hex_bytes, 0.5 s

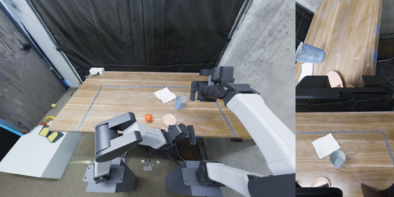R 280 419 383, 0 67 74, 100 2 -3, 74. L 174 615 308, 55 54 64, 18 67 -72, 18. Camera 636, 0 73 68, 100 0 0

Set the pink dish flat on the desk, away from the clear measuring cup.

8008008008008008000037B585C845800800800BF8
